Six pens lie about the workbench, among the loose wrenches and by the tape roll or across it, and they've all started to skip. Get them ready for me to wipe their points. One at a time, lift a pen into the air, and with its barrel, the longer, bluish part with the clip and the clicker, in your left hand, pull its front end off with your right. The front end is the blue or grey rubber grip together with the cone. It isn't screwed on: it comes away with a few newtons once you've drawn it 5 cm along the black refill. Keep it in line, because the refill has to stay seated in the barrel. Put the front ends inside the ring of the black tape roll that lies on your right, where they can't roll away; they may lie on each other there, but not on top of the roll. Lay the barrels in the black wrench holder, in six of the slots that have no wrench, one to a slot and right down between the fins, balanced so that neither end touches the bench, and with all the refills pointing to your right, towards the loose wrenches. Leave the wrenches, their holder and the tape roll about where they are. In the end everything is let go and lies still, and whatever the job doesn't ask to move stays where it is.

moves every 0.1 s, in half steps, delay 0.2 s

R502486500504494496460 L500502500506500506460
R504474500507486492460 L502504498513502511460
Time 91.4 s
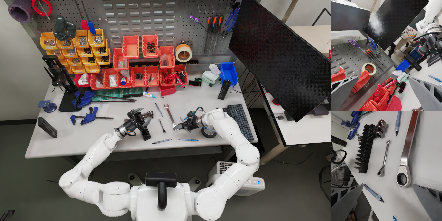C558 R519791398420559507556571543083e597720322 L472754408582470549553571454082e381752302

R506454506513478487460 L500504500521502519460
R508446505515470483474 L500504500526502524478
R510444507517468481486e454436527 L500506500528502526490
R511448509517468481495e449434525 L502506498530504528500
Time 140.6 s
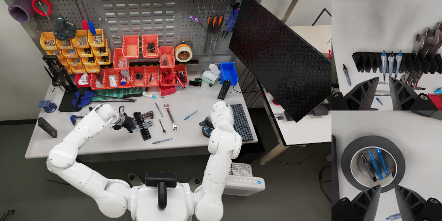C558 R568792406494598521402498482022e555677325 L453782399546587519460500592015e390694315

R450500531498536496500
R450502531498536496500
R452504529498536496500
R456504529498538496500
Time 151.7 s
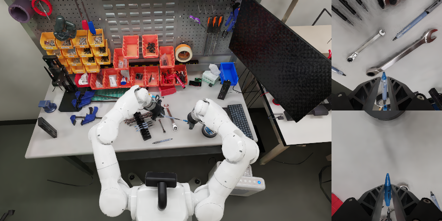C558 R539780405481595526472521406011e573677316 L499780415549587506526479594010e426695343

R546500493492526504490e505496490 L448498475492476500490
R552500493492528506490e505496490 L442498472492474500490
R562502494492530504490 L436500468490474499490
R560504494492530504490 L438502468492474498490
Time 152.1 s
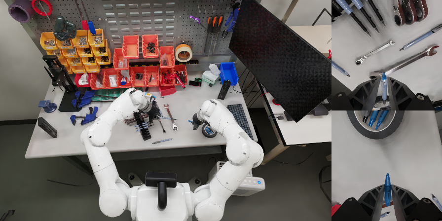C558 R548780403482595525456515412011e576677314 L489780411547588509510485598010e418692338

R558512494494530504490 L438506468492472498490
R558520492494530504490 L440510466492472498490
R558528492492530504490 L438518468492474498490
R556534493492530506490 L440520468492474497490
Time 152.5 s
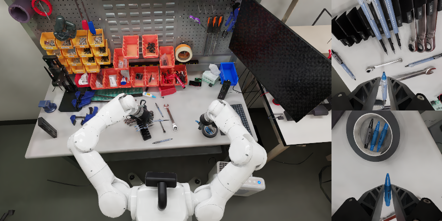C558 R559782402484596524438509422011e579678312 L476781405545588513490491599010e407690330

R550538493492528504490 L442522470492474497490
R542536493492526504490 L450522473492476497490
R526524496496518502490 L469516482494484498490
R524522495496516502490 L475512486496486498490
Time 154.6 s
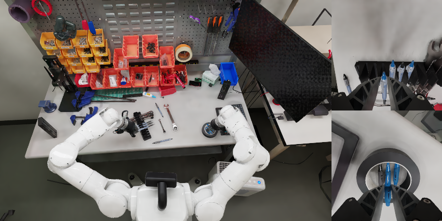C558 R577794401486597522416500446011e585684314 L455790395543589518461500592010e389697316

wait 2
R498508500 L500508498
R498516500 L500516496502498498490
R502526500 L498528496
R502532502 L500534494
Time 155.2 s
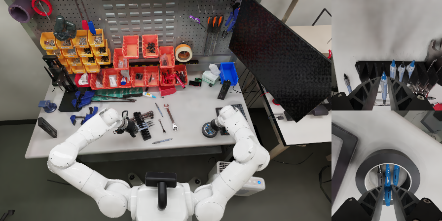C558 R577796400486597521416500446011e585685315 L455791395543588519461500592010e388698316

R504526504 L500526496
R504516504 L500518498
R502508504502500500514 L500508498500500500514
R500506498500500498506 L500504498498500500505
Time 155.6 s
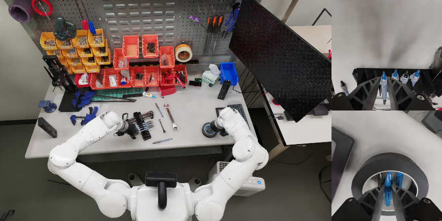C558 R577800401486597522416500446011e586687316 L455796394544588519460500592010e388699316

R500488496 L500492498
R498470494 L498482502
R494456498500496500500 L498458506
R488452499500494500500 L497444508
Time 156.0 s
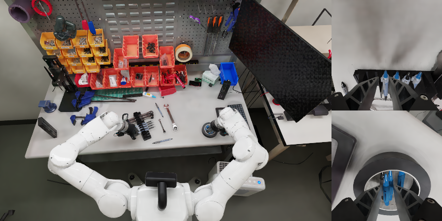C558 R577799401486597521416500446018e585686316 L455795393544588518460501592015e388699315

R470468494500486498506 L499440510
R451486489500478496506 L499446510
R433496484498474496500 L500466506
R427496482498472496500e464478508 L500484506
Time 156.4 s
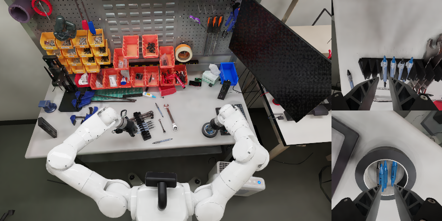C558 R572793399485597520421500439022e583682315 L455785394544588518460501592015e388696314

R423496483500472498500 L500494502
R427498480498472496500
R427498482498472498500
R425496483500472498500
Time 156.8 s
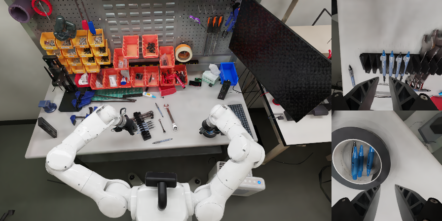C558 R558793396484597515434501425023e577679316 L454783395544588518460501592015e388695313

R427498480500472498500
R425498481498472498500
R425498483498472500500
R425502481498472500500
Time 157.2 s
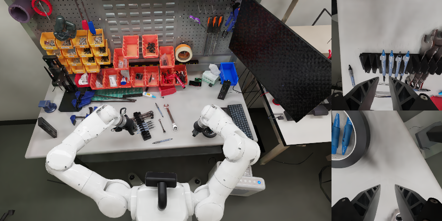C558 R544792393482598511449501414023e572678318 L454782395544588518460501592015e388695313

R427504479498472500500e457490513
R427504479500472500500e455490513
R429504478500472498500
R427502479500472498500
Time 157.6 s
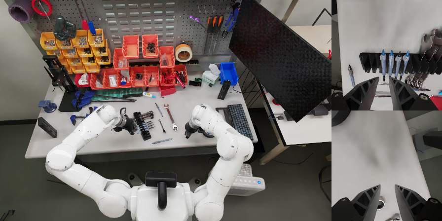C558 R529792389479598507467500406023e566676320 L455782395544588518460501592015e388695313

R425502479498472500500
R427504479498472502500
R429504482500472502500
R427504480500474502500
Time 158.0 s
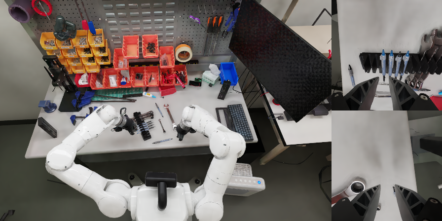C558 R515793385478597503485499401023e559676323 L455782395544588518460500592015e388695313

R427504480500474502500
R427504480500472502500e453504513
R455504489500482500500e464502506
R461504490500484500500
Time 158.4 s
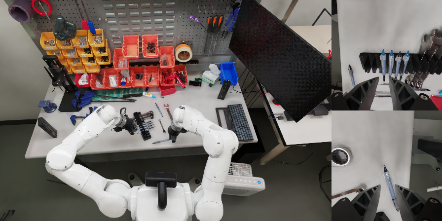C558 R501793382475597499504499400023e553677325 L455782395544588518460500592015e388695313

R459502488500482502500
R459502488500484502500
R467502490500486500500
R471502492500486502500
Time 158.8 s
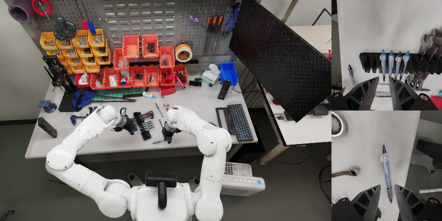C558 R493793380475597496515500401023e548678327 L455782395544588518460500592015e388695313

R471502492500488502500
R484502495500492500500
R486502495
R486502497
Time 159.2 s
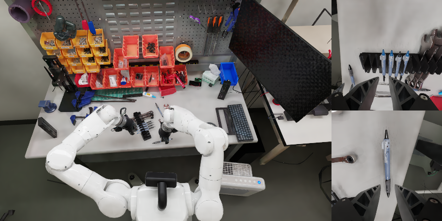C558 R489794379475597494522500403023e545679328 L455782395544588518460500592015e388695313

R484502495
R486500497
R486500497
R486500497
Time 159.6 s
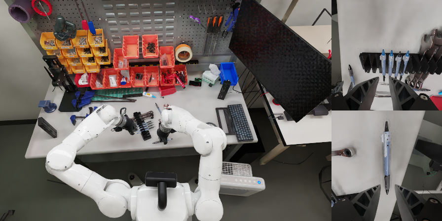C558 R487794378475597494523500403023e544679328 L455782395544588518460500592015e388695313

R490502499
R496502500
hold
hold
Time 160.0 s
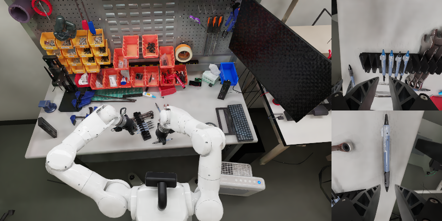C558 R485794377475597494523500403023e543680328 L455782395544588518460500592015e388695313

hold
R498512500
R496524500
R498538498
R498546498
R500538498
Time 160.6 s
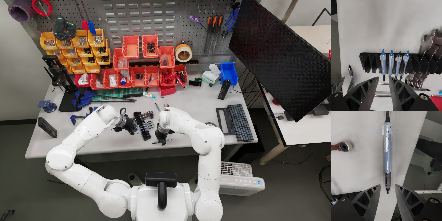C558 R484798378475597494523500403023e543681329 L455782395544588518460500592015e388695313

R500526498
R502512500500500500477
R502504500500500500477
R500500500500500500489
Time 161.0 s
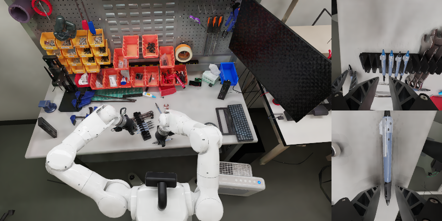C558 R484803377475597494523500403012e542683331 L455782395544588518460500592015e388695313

R500500500500500500489
R500500500500500500489
hold
R502476500
R502454500
R500430506502512500490
R501422510502522502490
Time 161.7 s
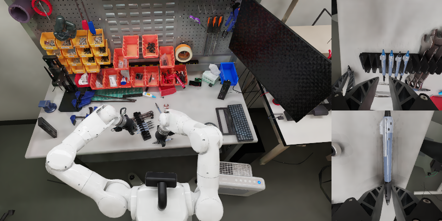C558 R484799377475597493523499403011e542682330 L455782395544588518460500592015e388695313

R500436508504518502490
R505444512504524502490
R507444514502534504490
R511454523504538506490
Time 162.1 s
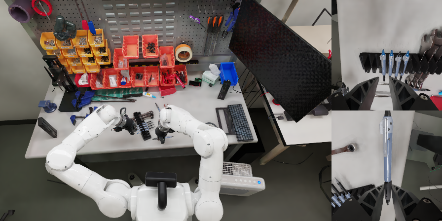C558 R485787379474596498507500400011e545675324 L455782395544588518460500592015e388695313

R514468525504540506490e508478473
R516484525502540506490e505484482
R520494531502540504490
R520500529500538506490
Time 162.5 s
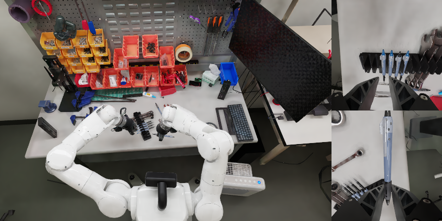C558 R486780384470595508478502402011e548671320 L455782395544588518460500592015e388695313

R520500529500538508490
R522498529501540510490
R520498527501540510490
R520498529501538510490
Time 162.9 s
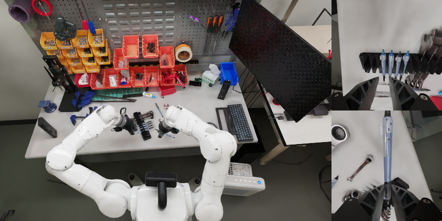C558 R490780390468593517452500412011e550671318 L455782395544588518460500592015e388695313

R520498529501538512490
R522500529501538512490
R520500527501538514490
R518498529501538516490
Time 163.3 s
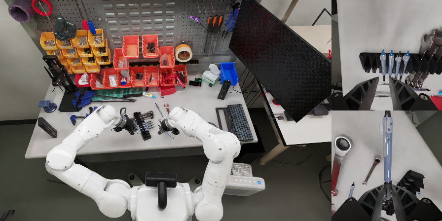C558 R493780396467591527430495429011e553671318 L455782395544588518460500592015e388695313

R520498529499536516490
R520500529499536516490
R520500529499536516490
R520504525499536518490
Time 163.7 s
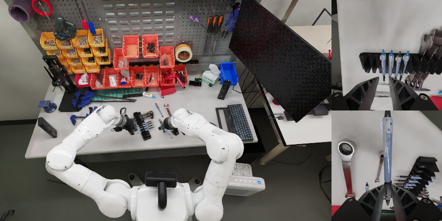C558 R496779402465586536414486450011e556671318 L455782395544588518460500592015e388695313

R520502527499536520490
R520504525497534520490 L506496502500496500500
R520502527497534520490 L512492501500494500500
R520504527497534522490 L530482504500490502513
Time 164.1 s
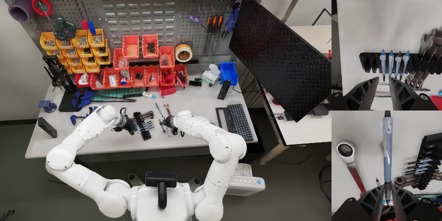C558 R499779408463582545407473473011e560673318 L455782395543588519459501591015e388695313

R518504525497534522490 L542474505498484502513
R517504521497534522490 L557470507500484502508
R513504517497532524490 L559472506500482502500
R509502513498530526490 L562476504500482502500
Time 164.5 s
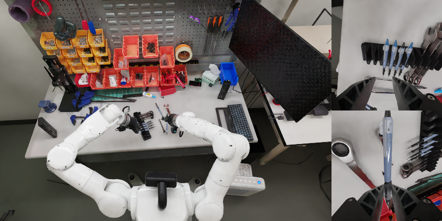C558 R503779414463576553409458497011e564675320 L462777397540589523449501586027e391692315

R509502513496530526490 L561480506500484502500
R507502512496530528490 L561484506500484502500e547460521
R507502512498528528490 L559488508500482502500e553454519
R502504504499516518490 L532496504500490502500
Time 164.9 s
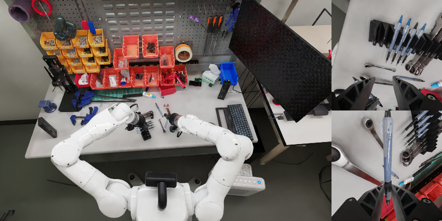C558 R505779418462570560420442517011e569678321 L475773398537589528438501578027e396688318

R502502504497516518490 L526500504500490502500
R502498508497522522490 L531500508502486500500
R502500506499516518490 L528500504502490502500e536472506
R500502502497514518490 L520506503500492502500e534474504
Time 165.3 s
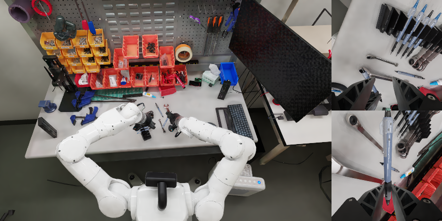C558 R506779419461565565433432529011e574682321 L482772400533589532430500572027e404682321

R502500504497518520490 L516506507500492502500
R502500504499516520490 L514508505500492500500
R498502500499508512490 L508506503
R500502502498508508490 L508506502
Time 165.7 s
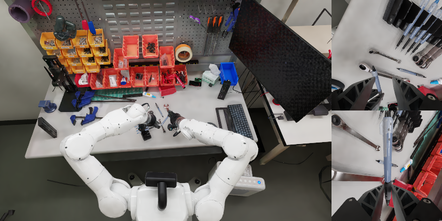C558 R507779420460561569446424536011e577685322 L486772401531589534426500567027e409679323

R500498504499508510490 L510506503
R502500502499508512490 L512506505e520490507
R502500502499508510490 L510504503e518490503
R500500502500504504490 L506504502
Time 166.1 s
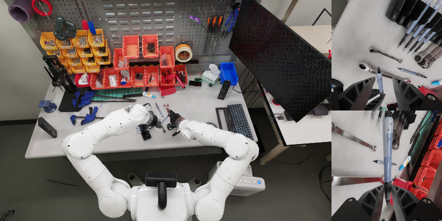C558 R507779421460559570453421539011e579687322 L489773401531589534426501567027e412678324

R500498504 L506502504
L502502504
hold
hold
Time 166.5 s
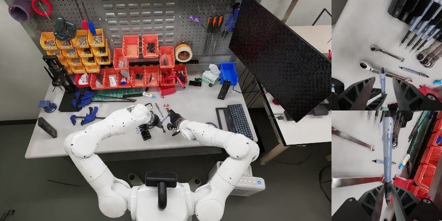C558 R507779421460558571455420540011e580688323 L490774401531589533426500567027e414678325

hold
L508516507
L519530515
L517530511
L512520507
L506510504500500500472
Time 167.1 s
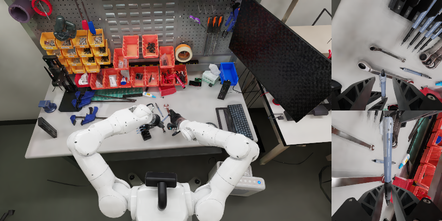C558 R507779421460558571455420540011e580688323 L493778403531589533426500567027e416679327

L502504500500500500472
L500500502502500500485
L500500502502500500490
L500500500500500500490
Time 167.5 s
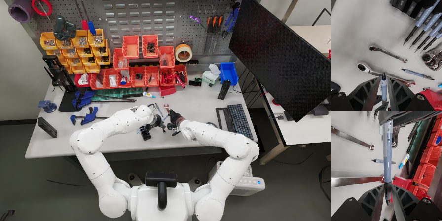C558 R507779422460558571455420540011e580688323 L493779404531589534426500567010e418679328

L498500500500500500490
R504502506
R511502511
R528500528
R543500543
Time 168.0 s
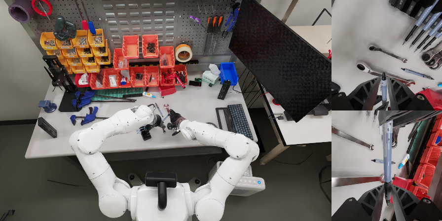C558 R507779422459558571455420540011e580689323 L493779404531589534426500567010e417679328

R558500557
R560500558
R553500551
R547502539500500496490 L498500500
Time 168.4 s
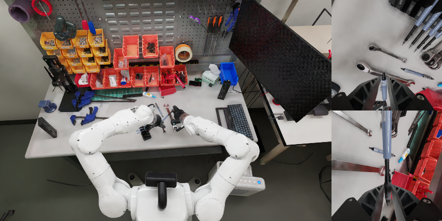C558 R515778431459558571455420539011e581690323 L493779404531589534426500567010e417679328

R545504513499492484490 L492500497500504500490
R548504491498484474490 L484498495500510500490
R553498475498480468490 L471500492500512500490
R560492470500478468490 L463500490498510500490
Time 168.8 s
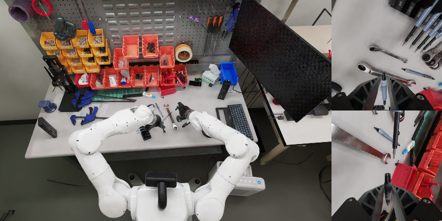C558 R524780434460562567445425537011e581690323 L492779403532589533429500570010e415680328

R562492466500476468490 L459502487498510502490
R564494466498478468490 L457500487500510502490
R562494466498476468490 L455502485500512500490
R562496466498474470490 L455502487500512500490
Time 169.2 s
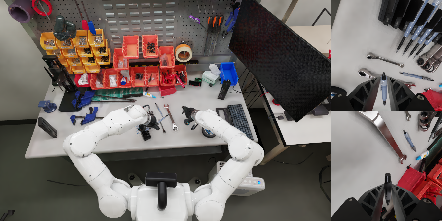C558 R535780427465572560424441526011e582685318 L484779400534589530435500576010e409681324

R562500466498474472490 L455506487500510500490
R562502466498474472490 L457510487500510500490
R562506466498472474490 L455516485500510500490
R562508468496472474490 L455518485500512500490
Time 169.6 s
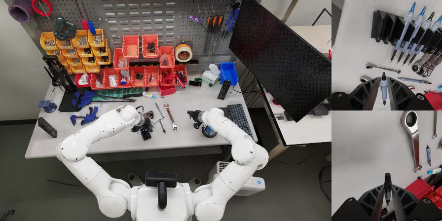C558 R547782418470580551409459510011e583681313 L476780397536589526442500581010e402684320

R562514468496472474490 L457520487500512498490
R560516468497472476490 L459520487500510498490
R562520464495470478490 L461520488500510500490
R562522466495470478490 L467520490500512500490
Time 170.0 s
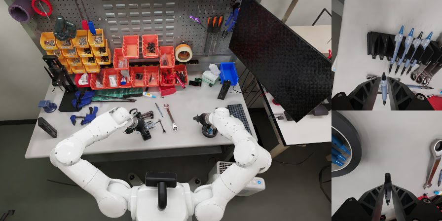C558 R558785411474587542403477490011e584680311 L467784394539589523449500586010e396686317

R537512482497484486490 L480512495e484516495
R531512484495484488490 L482510497500504500490e486516495
R533514480495476486490 L486508495500508498490
R533514484495482486490 L486508497500506500490
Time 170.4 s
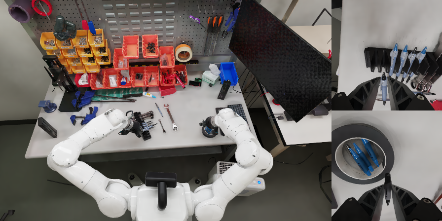C558 R567789405478591535404487474011e585681310 L462787392541589521455500589010e393689315

R525514486495482488490 L484512499500504500490
R523512487495478486490 L488510497500506500490
R523512489495480488490 L486510497500504500490
R512506495498488494490 L492506498
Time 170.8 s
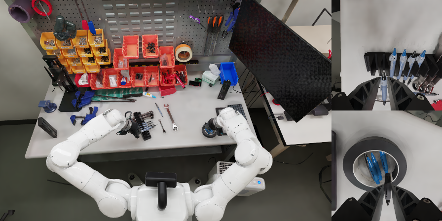C558 R573792401482594528409495459011e585681311 L460788392542589519459500591010e392690315

R512504497498490494490 L492506498
R512506495496486492490 L492506498
R514506497496486492490 L492506498
R510506497498488494490 L494504498
